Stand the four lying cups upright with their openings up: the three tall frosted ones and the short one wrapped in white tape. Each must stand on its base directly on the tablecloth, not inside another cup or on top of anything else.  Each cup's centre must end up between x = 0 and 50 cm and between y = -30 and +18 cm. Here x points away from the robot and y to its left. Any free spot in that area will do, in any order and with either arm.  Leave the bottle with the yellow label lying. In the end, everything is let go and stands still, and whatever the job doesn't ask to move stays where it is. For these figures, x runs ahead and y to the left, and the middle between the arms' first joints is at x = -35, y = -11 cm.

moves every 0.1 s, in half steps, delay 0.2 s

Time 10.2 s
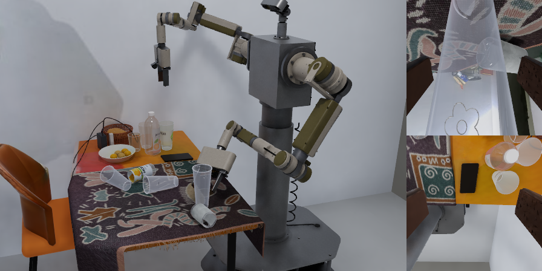C520 R451627791502600502465499594084 L500703658461564434586500450085

L524428551513502479500
L517434537516500476500
L510442520514498479500
L506452513514496479500
L504456505518494478500
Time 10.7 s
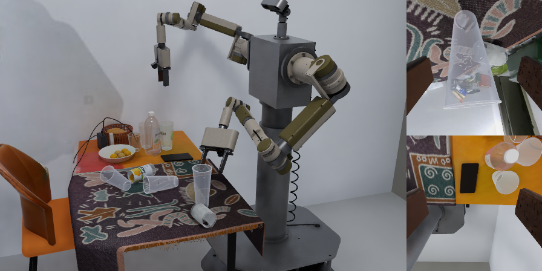C520 R451627791502600502465499594084 L508687670474577441585489449085

L502454499519492480500
L502452487523486480500
L501452483531482478500
L496456466536474481500
L494462454539468484500
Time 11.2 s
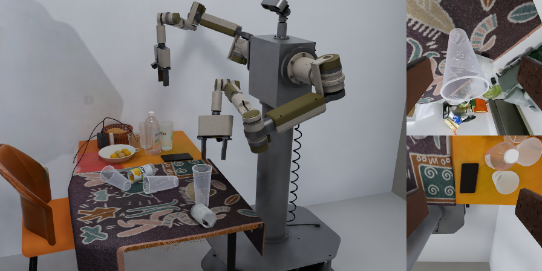C520 R451627791502600502465499594084 L510676671497591458586481453085

L494476439538464488500
L492486431539462490500
L494504425541460496500
L493516414540456500500
L497532409539454503500
